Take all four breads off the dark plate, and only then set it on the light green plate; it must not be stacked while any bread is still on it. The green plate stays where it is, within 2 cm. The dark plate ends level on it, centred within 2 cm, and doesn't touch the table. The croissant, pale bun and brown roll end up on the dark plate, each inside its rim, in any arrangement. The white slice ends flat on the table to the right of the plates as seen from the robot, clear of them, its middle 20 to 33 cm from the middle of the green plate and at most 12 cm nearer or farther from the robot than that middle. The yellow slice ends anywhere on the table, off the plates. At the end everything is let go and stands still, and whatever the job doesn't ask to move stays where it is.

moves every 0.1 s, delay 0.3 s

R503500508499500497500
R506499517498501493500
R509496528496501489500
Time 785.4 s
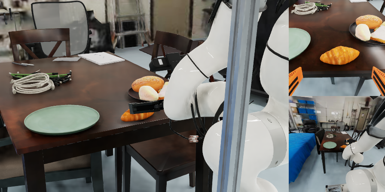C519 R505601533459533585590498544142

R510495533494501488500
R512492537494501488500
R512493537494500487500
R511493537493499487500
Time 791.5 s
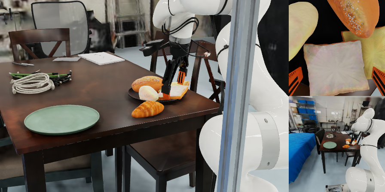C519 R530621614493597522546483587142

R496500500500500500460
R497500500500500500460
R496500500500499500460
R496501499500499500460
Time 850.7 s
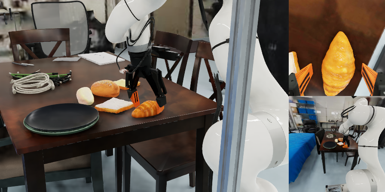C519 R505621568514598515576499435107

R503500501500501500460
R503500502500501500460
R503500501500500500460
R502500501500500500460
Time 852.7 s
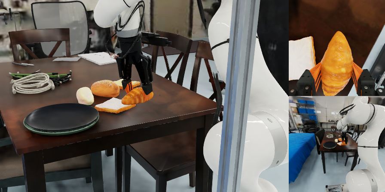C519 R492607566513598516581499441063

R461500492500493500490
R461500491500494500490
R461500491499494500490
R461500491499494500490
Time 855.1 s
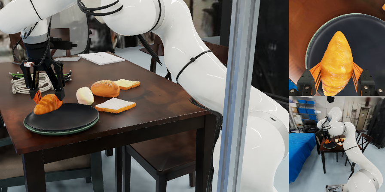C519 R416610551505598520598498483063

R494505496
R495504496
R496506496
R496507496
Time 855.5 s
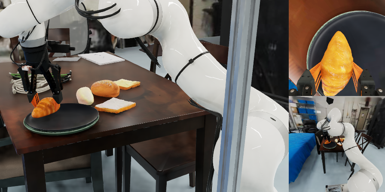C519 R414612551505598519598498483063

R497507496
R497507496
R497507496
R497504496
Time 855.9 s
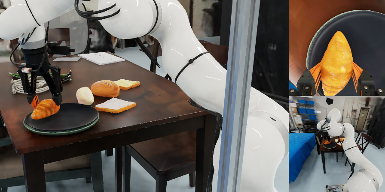C519 R414614551505598520598499483063

R497502496
R496501496
R496501496
R497501497
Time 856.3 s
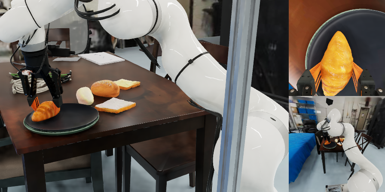C519 R414616551505598520598499483063

R498500498
hold
hold
hold
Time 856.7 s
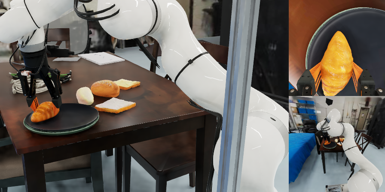C519 R414616550505598519599498483063

hold
R500500500500499500524
R500500500500499500524
R500500500500500500520
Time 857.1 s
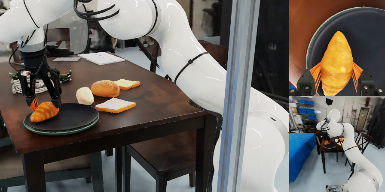C519 R413616550505598519599498483063

R500500500500500500505
hold
hold
hold
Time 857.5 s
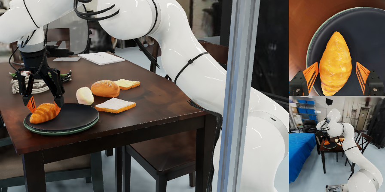C519 R413616550505598520599498484085

R500491499
R500483499
R500471502500499501500
R502465505500498501500
R511465519501495501500
R519468531501493501500
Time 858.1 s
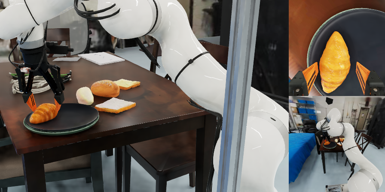C519 R414610549505598519599498485086

R523479535500494501507
R521487534500493501507
R522492533500493500505
R521495533500494500505
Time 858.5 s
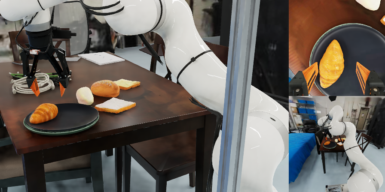C519 R418598558502598520600499495088

R521496533500494500505
R522497533500493500500
R522496534500493501505
R522496534500493501500
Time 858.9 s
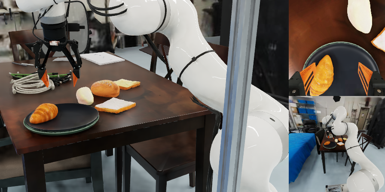C519 R426596571500598521600499507096

R521496531500494500500
R514498521
R511498518500498501500
R511498517500496501500
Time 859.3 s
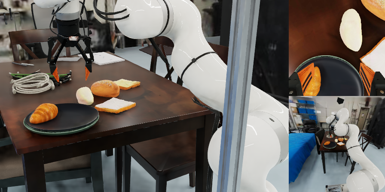C519 R434594583497598520598499519100

R514498518500497500500
R511499514
R507500509
R506499508500499500500
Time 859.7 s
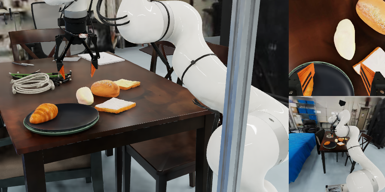C519 R437594589495598520597499524100

R507499508
R508500509500499501500
R507500507
R507499507
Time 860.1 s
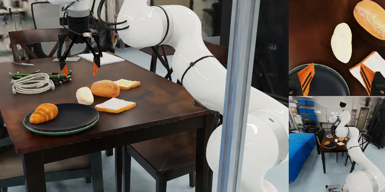C519 R439593592495598520597499526100

R506499507500499500500
R506500508
R506500506
R505500504
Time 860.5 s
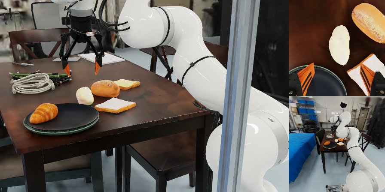C519 R440593594494598520596500528100

R504499502
R504500502
R504500502
R504500503
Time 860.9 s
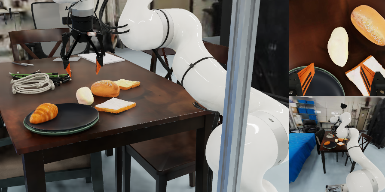C519 R440593595494598520596500528100

R502499502
hold
hold
hold
R500509503
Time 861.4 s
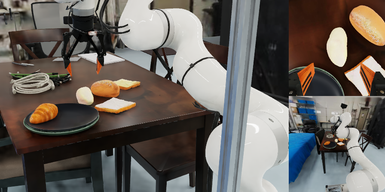C519 R441593595494598520596500528100

R499517505
R498528508
R497534510
R497535509
R497530507
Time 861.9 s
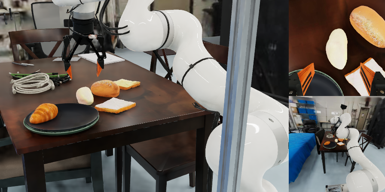C519 R440598597494598520596500528100

R498524506
R499520504
R499516504
R499509502
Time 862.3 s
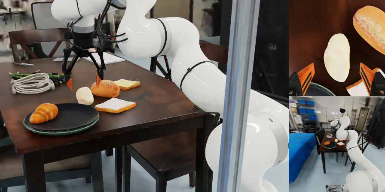C519 R439611600494598520596500528100

R499507502
R499507502
R499509502
R500507502
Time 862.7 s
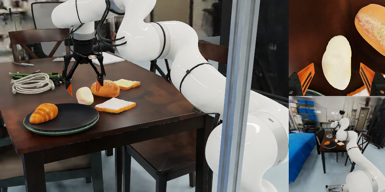C519 R439615601494598520596500528100

R500506502
R499504502
R499505501
R499506502
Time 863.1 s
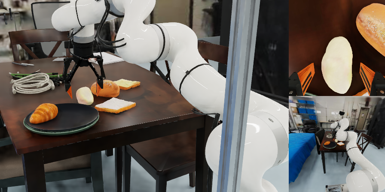C519 R438618602494598520596500528100

R500503502500500500460
R500500501500500500460
R500499501500500500460
R500500500500500500460
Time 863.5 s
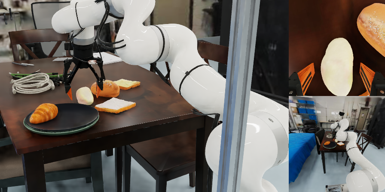C519 R438620602494598520596500528089

R500500500500500500460
R500500500500500500460
R499499500501500500460
hold
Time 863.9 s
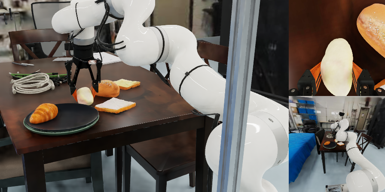C519 R438620602494598520596500528061

hold
hold
hold
R500492498
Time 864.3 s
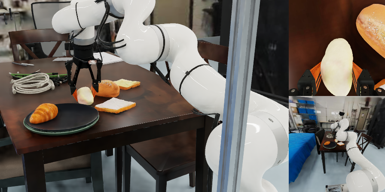C519 R439620602494598520596500528061

R501483497
R502472491500498500490
R502467486500497500490
R501472476500494500490
R500481468500490500490
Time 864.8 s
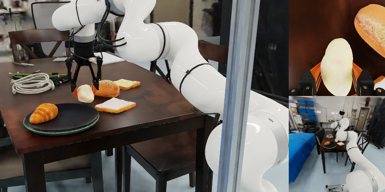C519 R440615601495598520596499528061

R501486463500489500490
R501492462500489500490
R500498460500488500490
R500500460500488500490
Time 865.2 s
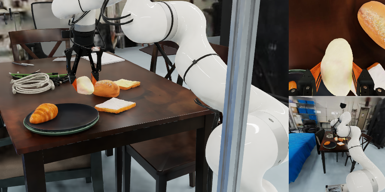C519 R440605591492598520592500539061

R500501460500488500490
R500503460500488500490
R500504460500488500490
R500503475500493500490
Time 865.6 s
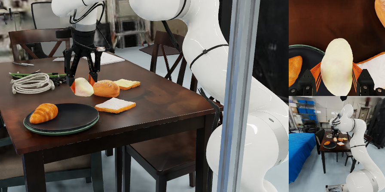C519 R440603576488597520584500555061

R500508480500494500490
R499512480500493500490
R499511480500494500490
R499512488500497500490
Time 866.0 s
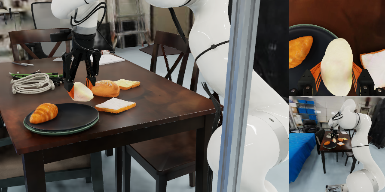C519 R440605566485597518576499565061

R499513493
R499513495
R499511496
R499509496
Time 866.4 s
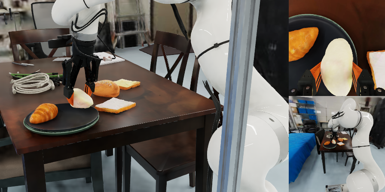C519 R440610561484597518573499569061

R499508496500499500490
R499507496
R499506497
R498506497
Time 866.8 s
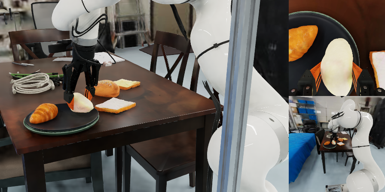C519 R440613560484597518573499569061

R498506497
R499504497
R499502498
R499501498
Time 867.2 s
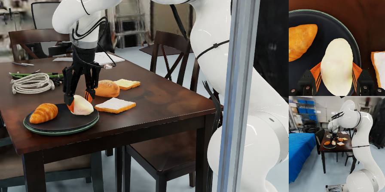C519 R440615560484597518572499569061

R499501498
R499501498
R499500498
hold
hold
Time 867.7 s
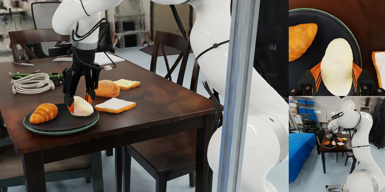C519 R440616560484597518572499569061

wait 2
R499500500500499500524
R500500500500499500524
R500500500500500500520
R500500501500500500505
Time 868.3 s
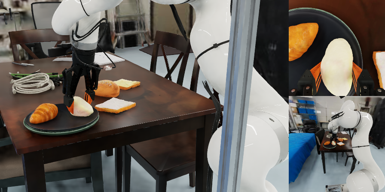C519 R440616559484597517572499570063

hold
hold
hold
R501492500
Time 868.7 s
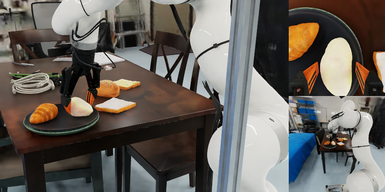C519 R440616559484597518572499570084

R501483499
R503471503
R505465507501499501500
R509467518502498502500
R513473526502497502500
R515482531502497503510
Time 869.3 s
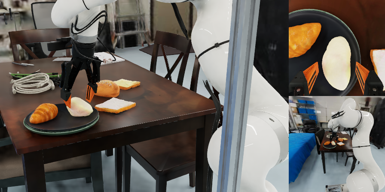C519 R440606559484597517571499571084

R516489534502497503510
R517493536502496503506
R517495536502496503507
R518497536502497502506
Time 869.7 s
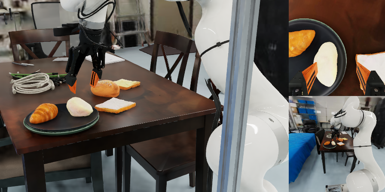C519 R445598570479596519566500575092

R517498535502497502500
R516498536502496503507
R517498536502496503506
R517498536502496503500
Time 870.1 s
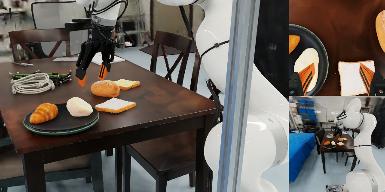C519 R450597584474594520561500579098

R517498536502496503507
R518498536502497503506
R517498536502497502500
R516497535502496502507
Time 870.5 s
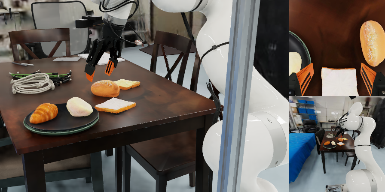C519 R456596598468592521555500584106

R514497531501497503506
R514498526501498502500
R511498521502498501500
R509498517
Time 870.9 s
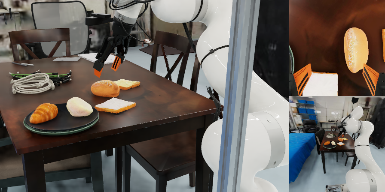C519 R461595611463591520550501587115

R507499511500500501500
R506500509500499501500
R507499509
R507499510501500501500
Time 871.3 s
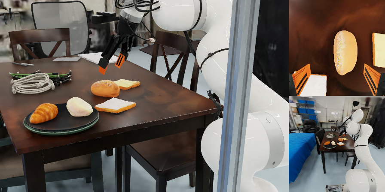C519 R463595617462590521548500588115

R507499509
R507500508
R506500507500499500500
R506500506
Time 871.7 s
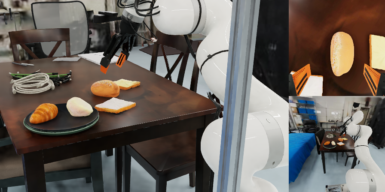C519 R464594619461589521547500589115

R506499507
R505499505
R505500503
R505500502
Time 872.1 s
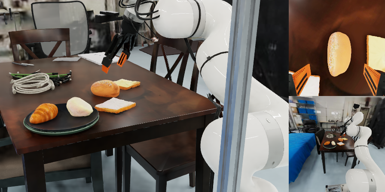C519 R465594621460589521545500589115

R505500502
R504500502
R504501502
R503501501
R502500500
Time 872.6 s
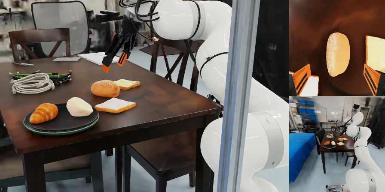C519 R465594622460589521545500589115

hold
hold
hold
hold
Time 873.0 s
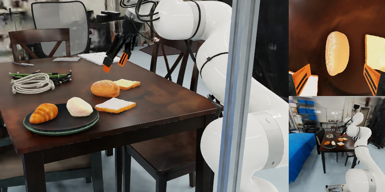C519 R466595622460589521546500589115

R495507503
R491514506
R484524507500500501500
R477528508
R479530505
R484527504
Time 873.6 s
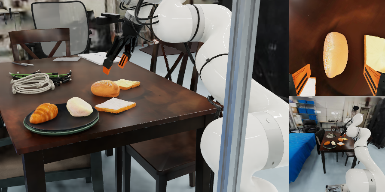C519 R464599625460589521546500589115

R487521502
R488516501500500500500
R490514499
R492512499
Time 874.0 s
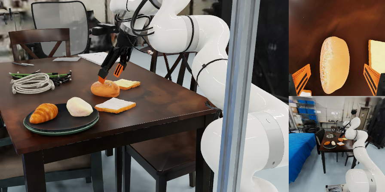C519 R459610627460589521546500589115

R494511498
R494510498
R494508498
R494507497
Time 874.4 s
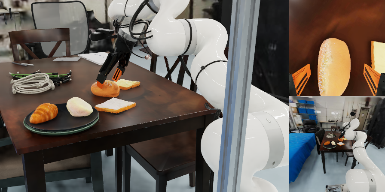C519 R458615628460589521547500588115

R493507497
R493507497
R493507498
R494505497500500500460
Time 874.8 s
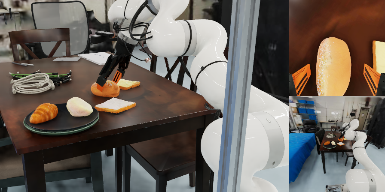C519 R458617628460589521547500588115

R494502497500500500460
R494500497500499500460
R495500498500499500460
R495500498500499500460
